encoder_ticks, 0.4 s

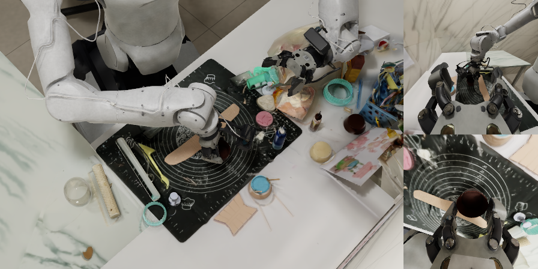R joints -29 -75 12 -82 -34 21 72, 411 31 65, 16 21 -96, 70 -71 -4, 69. L joints 13 -25 22 -80 56 -39 76, 383 212 288, 16 -97 18, -99 -16 0, 90. Camera 952 -301 1424, -40 21 -89, 46 89 0
1717,1194,2190,1117,1664,2283,2869,69,2201,1761,2303,1139,2689,1603,2913,90

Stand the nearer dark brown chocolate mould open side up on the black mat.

1713,1179,2169,1144,1647,2277,2855,28,2203,1762,2300,1139,2690,1602,2912,90
